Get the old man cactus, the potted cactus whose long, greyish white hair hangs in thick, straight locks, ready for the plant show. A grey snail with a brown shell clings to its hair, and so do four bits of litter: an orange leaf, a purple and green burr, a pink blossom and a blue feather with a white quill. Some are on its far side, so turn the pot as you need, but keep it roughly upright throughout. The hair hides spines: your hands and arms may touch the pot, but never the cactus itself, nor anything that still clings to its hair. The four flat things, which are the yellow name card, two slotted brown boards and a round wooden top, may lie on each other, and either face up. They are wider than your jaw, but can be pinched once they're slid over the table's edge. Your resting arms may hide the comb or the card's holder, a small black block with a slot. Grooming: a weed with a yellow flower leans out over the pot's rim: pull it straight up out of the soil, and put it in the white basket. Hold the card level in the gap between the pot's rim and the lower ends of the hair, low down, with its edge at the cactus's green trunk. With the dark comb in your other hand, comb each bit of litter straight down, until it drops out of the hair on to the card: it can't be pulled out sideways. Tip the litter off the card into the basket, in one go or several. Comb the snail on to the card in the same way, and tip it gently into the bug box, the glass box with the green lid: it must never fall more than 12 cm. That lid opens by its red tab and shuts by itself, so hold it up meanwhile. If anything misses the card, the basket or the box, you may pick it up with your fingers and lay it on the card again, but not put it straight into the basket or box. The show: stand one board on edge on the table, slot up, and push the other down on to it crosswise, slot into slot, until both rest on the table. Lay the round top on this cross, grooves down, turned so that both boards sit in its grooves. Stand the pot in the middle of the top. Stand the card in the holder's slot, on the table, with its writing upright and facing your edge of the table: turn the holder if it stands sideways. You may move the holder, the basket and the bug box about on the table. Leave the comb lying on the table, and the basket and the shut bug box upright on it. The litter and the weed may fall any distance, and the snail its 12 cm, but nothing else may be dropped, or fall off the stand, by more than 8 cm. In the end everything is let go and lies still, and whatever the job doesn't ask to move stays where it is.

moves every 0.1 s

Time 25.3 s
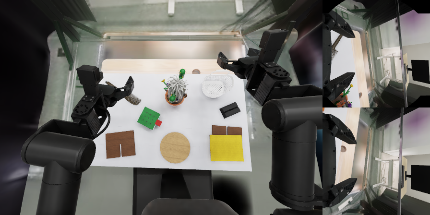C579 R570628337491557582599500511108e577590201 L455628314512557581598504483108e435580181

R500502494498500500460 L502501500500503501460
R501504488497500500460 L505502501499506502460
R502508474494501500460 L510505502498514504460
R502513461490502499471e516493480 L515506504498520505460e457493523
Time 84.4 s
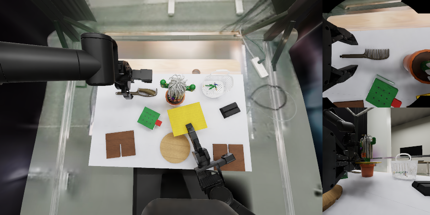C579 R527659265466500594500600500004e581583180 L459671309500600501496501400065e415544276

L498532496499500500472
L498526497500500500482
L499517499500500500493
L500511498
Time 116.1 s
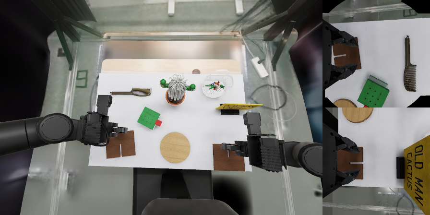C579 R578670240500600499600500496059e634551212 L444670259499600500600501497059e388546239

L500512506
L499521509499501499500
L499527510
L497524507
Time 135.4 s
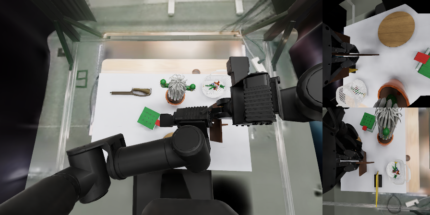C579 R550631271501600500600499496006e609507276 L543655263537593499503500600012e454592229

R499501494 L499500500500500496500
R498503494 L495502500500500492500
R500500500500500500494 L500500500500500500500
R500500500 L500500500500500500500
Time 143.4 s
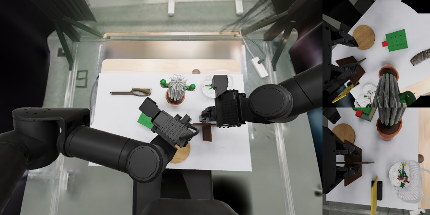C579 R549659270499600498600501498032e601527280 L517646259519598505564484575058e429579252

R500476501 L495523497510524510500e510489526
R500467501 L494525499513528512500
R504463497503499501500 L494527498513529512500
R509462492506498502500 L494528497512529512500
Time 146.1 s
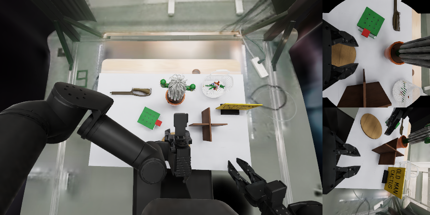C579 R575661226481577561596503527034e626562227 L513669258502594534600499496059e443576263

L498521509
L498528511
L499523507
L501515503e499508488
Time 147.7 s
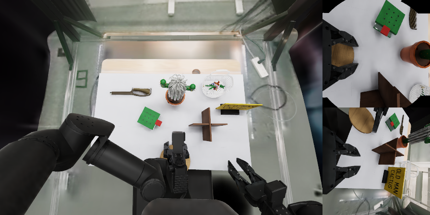C579 R575661226481577561596503527034e626562227 L512680241502594535600500497060e442585247

L500500482e497507482
L499501486
L500499494
L500498497
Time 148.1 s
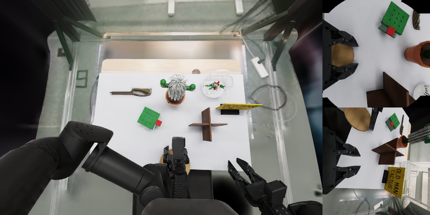C579 R575661226481577561596503527034e626562227 L511680237501594534600500497060e440587243

L501482502
L502466506500500498500
L500467496501498483500e456491489
L493475482501497470500e435488469
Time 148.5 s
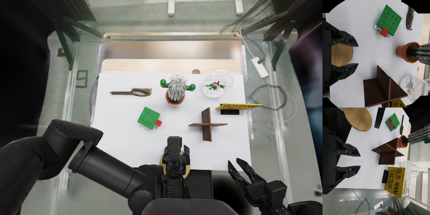C579 R575661226481577561596503527034e626562227 L513669238518591537598482498060e431584242

L477490462498495469500
L478494456498495468500
L475499452498496471500
L480502468499497484500
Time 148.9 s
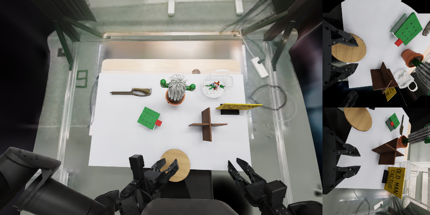C579 R575661226481577561596503527034e626562227 L505666223553576538581441504060e411578226

L483502471499497485500e486492472
L491497480500498484500e489493477
L481505473499498486500
L489500481500497485500
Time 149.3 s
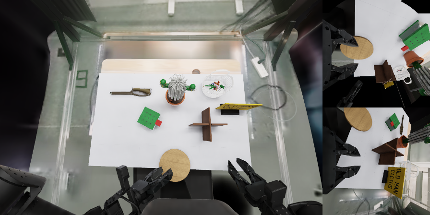C579 R575661226481577561596503527034e626562227 L501665214569560540564423506060e407576217

L484504474499497485500
L488501478500497485500
L488509476500498484500
L493509483500498485500
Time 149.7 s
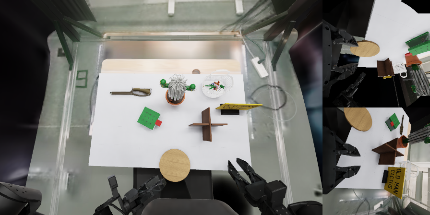C579 R575661226481577561596503527034e626562227 L496667205580542542543410508060e409576208

L490515482500497484500
L493510485500497485500
L496524492500498490500
L501536498500498490500
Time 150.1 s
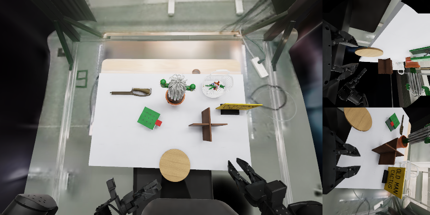C579 R575661226481577561596503527034e626562227 L494674200586525545523403510060e420582201

L504533504501498494500
L504523503501499498500
L502511501
L502504501
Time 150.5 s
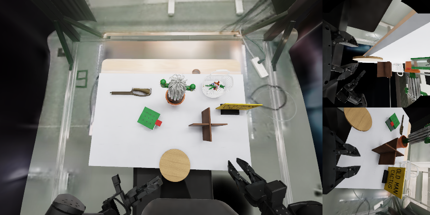C579 R575661226481577561596503527034e626562227 L495682201586521546519402509060e436587196

hold
hold
L502499500
hold
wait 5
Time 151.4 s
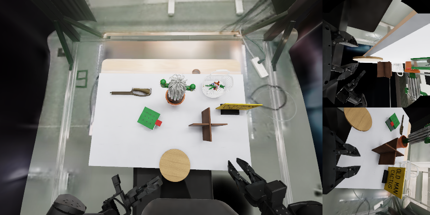C579 R575661226481577561596503527034e626562227 L495682201586521546519402509060e436587196

hold
L505500503
L510499506
L519498511
L523499513
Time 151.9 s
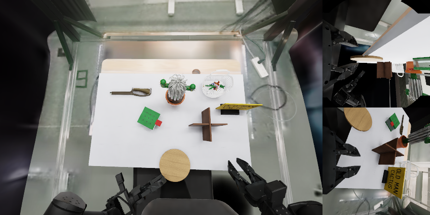C579 R575661226481577561596503527034e626562227 L500682204586522546519402510060e436588198

L527498514
L527497514
L522496510
L514498507
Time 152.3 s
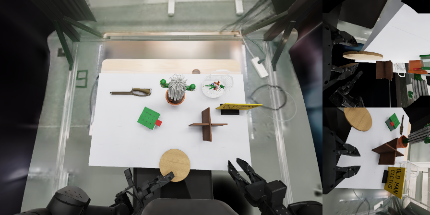C579 R575661226481577561596503527034e626562227 L509681209586521547519402510060e436589201

L507499503
L503499501
hold
hold
hold
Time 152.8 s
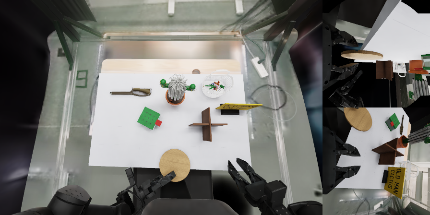C579 R575661226481577561596503527034e626562227 L510681209586521547519402510060e437589201

L501500498500502499460
L501500498500502499460
L500500499500501500460
L501499499500500500468
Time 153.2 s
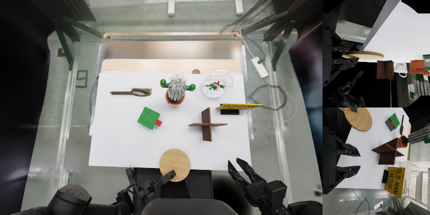C579 R575661226481577561596503527034e626562227 L511681209587520545517402509018e436589202

L501496500500500500479
L499497501499500502485
L498495501499500502487
L498494501499500501488
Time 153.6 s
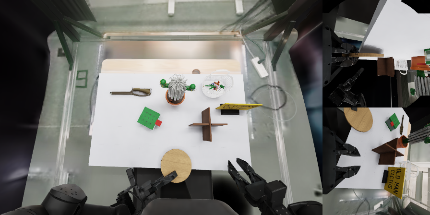C579 R575661226481577561596503527034e626562227 L512677209587518545516402509010e433588203

L498495501499500502491
L497495501499500502492
L498495501500500500492
L499495500500500500492
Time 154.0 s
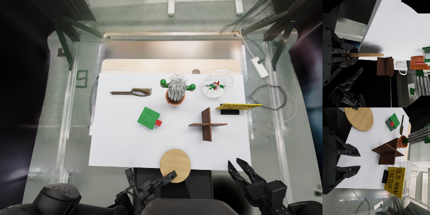C579 R575661226481577561596503527034e626562227 L512675209587521545518402510009e428586205

L500485503
L500475507
L504464515501501498492
L508457520501502497492
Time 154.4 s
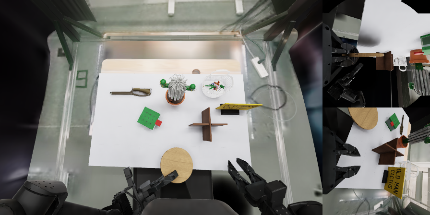C579 R575661226481577561596503527034e626562227 L513664213588520544518402509009e419583210

L515452528500505495492e466482524
L521449534500508494492e469480528
L524450542501508493492
L526450544502508492492
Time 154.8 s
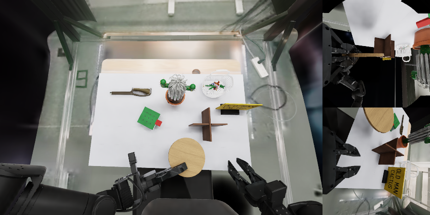C579 R575661226481577561596503527034e626562227 L522645225593513533511401508009e409576222

L530461547502510492492
L534472550501512491492
L536492556502512491492
L537506558503513490492e536514537
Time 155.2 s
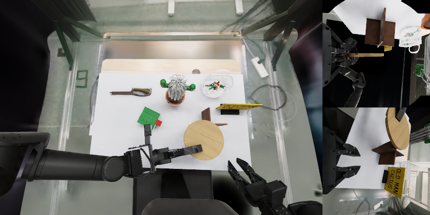C579 R575661226481577561596503527034e626562227 L536637243599501515499400508009e412576238

L530518549503511493492e541516528
L523521543502506495492
L513518521501503498492
L504514509
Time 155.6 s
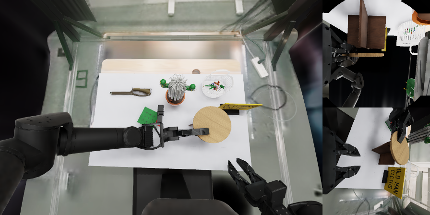C579 R575661226481577561596503527034e626562227 L544644256600494507494400506009e426581246

L500507501
L500502499
hold
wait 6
L502502500500503499492
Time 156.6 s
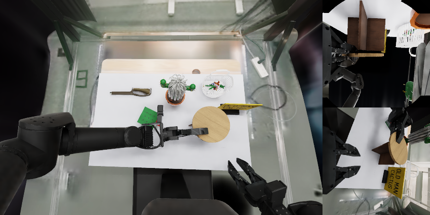C579 R575661226481577561596503527034e626562227 L544646256600494506494400506009e427582246

L503505501500505499492
L502505504
L500503503
L500503500
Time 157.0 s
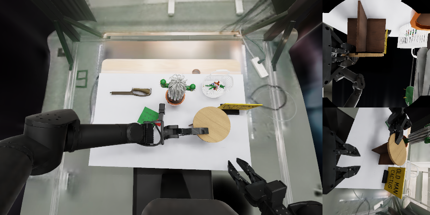C579 R575661226481577561596503527034e626562227 L545647256600493502493400506009e430582247

L500504500
L500504500
L500505500
L500503500
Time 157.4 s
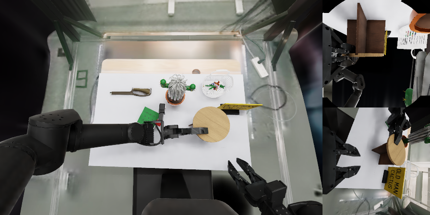C579 R575661226481577561596503527034e626562227 L545649257600493502493400506009e431582247

hold
hold
hold
L500502500501500502524
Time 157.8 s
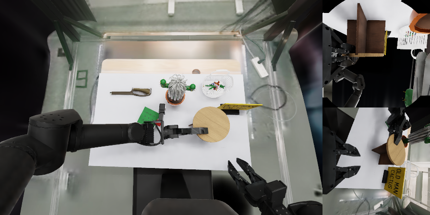C579 R575661226481577561596503527034e626562227 L545649256600494502494400506010e431582247

L501503500502500503524
L500502500502500502519
L499502501503500502507
L498503501503500503500
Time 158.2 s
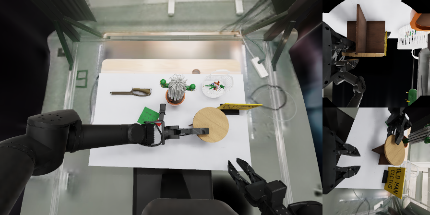C579 R575661226481577561596503527034e626562227 L545650256600497502497400503031e431582247

L498503501503500503500
L498502501502500503500
L498502502502500502500
L498501502
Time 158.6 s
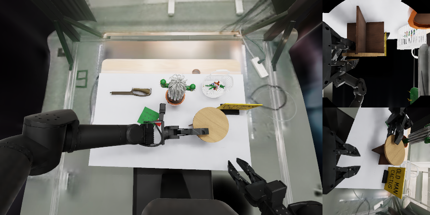C579 R575661226481577561596503527034e626562227 L545650256600499502499400500031e429582247

L499501502
L499501501
L499501501
L499501501
L499501501
L499501501
L499501501
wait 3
L494500500500499500540
L488500500500499500540
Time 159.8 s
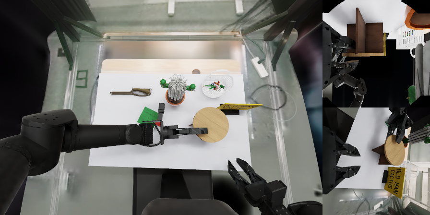C579 R575661226481577561596503527034e626562227 L543650257600500503500400500050e427581247

L476500499500500501540
L467500498500500502540
L460498502504499511537
L459495504507497519525
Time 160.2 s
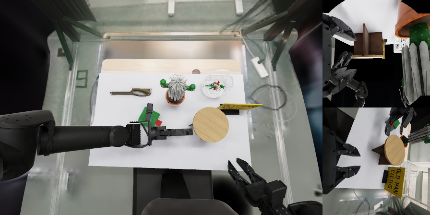C579 R575661226481577561596503527034e626562227 L529652257599513504513401496100e415574246

L465489509510496522512e448465487
L471488508512497523500e458467484
L478489516516496520500
L481494518519497517500
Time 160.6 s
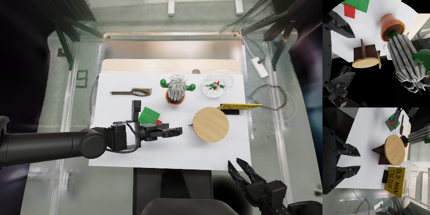C579 R575661226481577561596503527034e626562227 L516650262589543515546414477108e400563241

L485499519520499514500
L487504519520501513500
L490506521521501511500
L491506522522502509500
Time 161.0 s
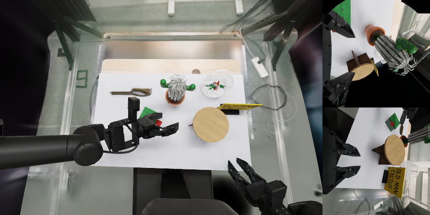C579 R575661226481577561596503527034e626562227 L511651272580551530559436451108e398561240

L492510520521502508500
L493511520521502508500
L494512519521503508500
L494511520521503507500e510514495
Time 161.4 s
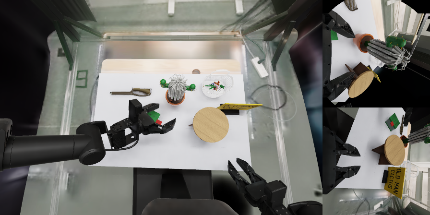C579 R575661226481577561596503527034e626562227 L508655281576548544563463432108e401565240

L494512521521503507500e511515494
L493512523521502508500
L494510521519502507500
L495509519517502506500
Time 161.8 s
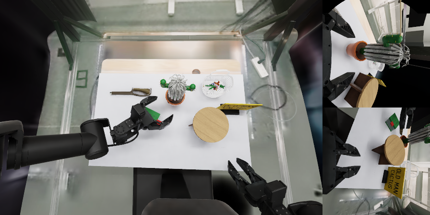C579 R575661226481577561596503527034e626562227 L505658289574541554562491422108e406570240

L496507513512501504500
L498505508507501502500
L500502504
L501501502
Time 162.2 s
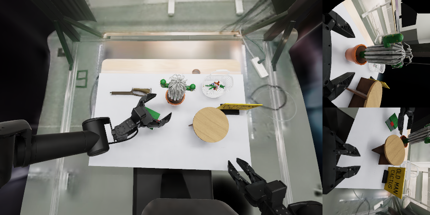C579 R575661226481577561596503527034e626562227 L504660292573538557561501421108e409572240

hold
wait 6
L503501504
L507503507
L515506513
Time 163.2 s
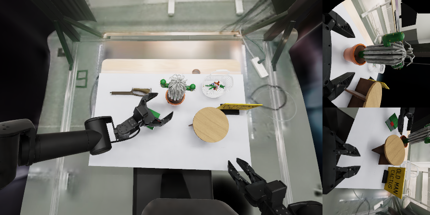C579 R575661226481577561596503527034e626562227 L506661294573538557561500421108e411574241

L520509517500499500500
L521509519
L519510517
L516509516
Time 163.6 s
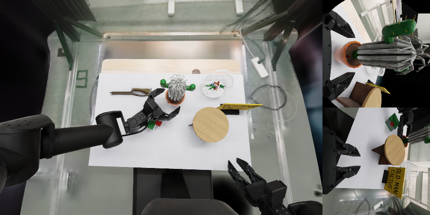C579 R575661226481577561596503527034e626562227 L515665300573537557562500421108e419578243

L516508515
L512507512
L508505509
L503502504
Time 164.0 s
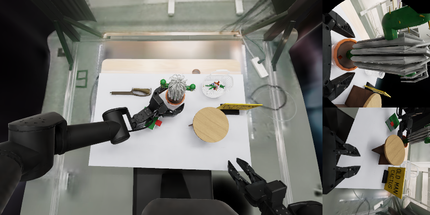C579 R575661226481577561596503527034e626562227 L519667304573538557562501421108e425581245

L500500502
hold
hold
L500500501499500500460
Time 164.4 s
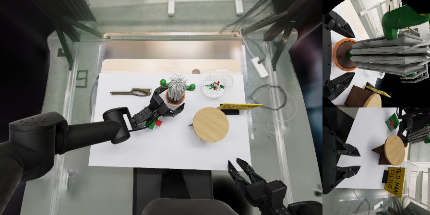C579 R575661226481577561596503527034e626562227 L519667304573538557562500421106e425581245

L500500501499500500460
L499500500500500500460
L499500500500500500460
L499500500500500500460
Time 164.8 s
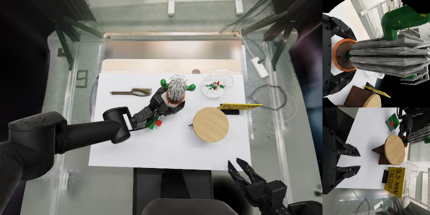C579 R575661226481577561596503527034e626562227 L520667304573538557562500421095e425581245

L499500500500500500460
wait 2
L499493500
L500486499
L505468497
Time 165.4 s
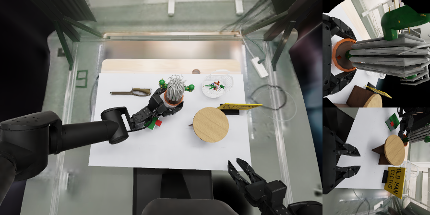C579 R575661226481577561596503527034e626562227 L517666303571541557563501422095e421578245

L513450496
L519440495502501496490
L518441494502501497490
L519444490501501497490e480485499
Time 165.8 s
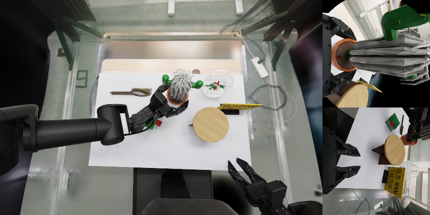C579 R575661226481577561596503527034e626562227 L521648300571541557563501422095e411571248

L521444489501501497490e484488497
L526448485502500497490
L530453480502501497490
L536465473501501497490
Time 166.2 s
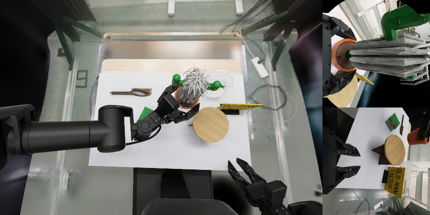C579 R575661226481577561596503527034e626562227 L529633293571541558563501422095e409569247

L540474469501501497490
L543483464501502497490
L543488464501501497490
L542491464500501497490e529525488
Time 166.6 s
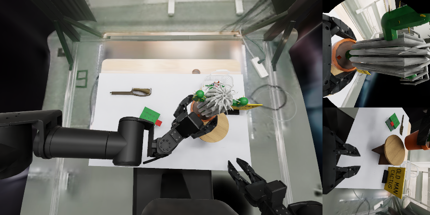C579 R575661226481577561596503527034e626562227 L544629279571540558562502422095e417576247

L541493464500501497490e530524484
L531500475
L523505484
L512508493
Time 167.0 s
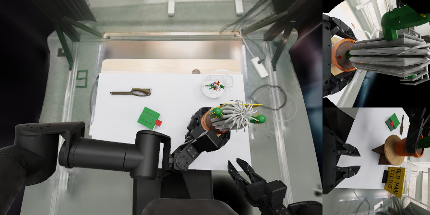C579 R575661226481577561596503527034e626562227 L554633270572540557562501422095e426583242

L507506497
L505501501
L505500500
L504499499
